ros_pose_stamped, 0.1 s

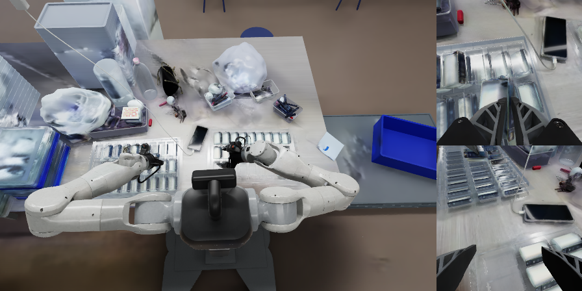R 322 -35 156, 26 70 -67, 94 -33 2, 78. L 329 297 147, 50 -17 -85, -20 -98 8, 6. Camera -164 -14 1232, 46 0 -89, -3 -100 -2
right_pose: {position: {x: 0.3221, y: -0.0354, z: 0.1561}, orientation: {x: -0.742, y: -0.533, z: -0.337, w: 0.227}}
right_gripper: {position: 0.0782}
left_pose: {position: {x: 0.3286, y: 0.2972, z: 0.1474}, orientation: {x: 0.957, y: -0.087, z: 0.269, w: 0.066}}
left_gripper: {position: 0.0059}

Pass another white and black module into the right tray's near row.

right_pose: {position: {x: 0.3182, y: 0.0309, z: 0.1715}, orientation: {x: -0.743, y: -0.520, z: -0.347, w: 0.239}}
right_gripper: {position: 0.0796}
left_pose: {position: {x: 0.3297, y: 0.2289, z: 0.1512}, orientation: {x: 0.953, y: -0.115, z: 0.270, w: 0.079}}
left_gripper: {position: 0.0000}
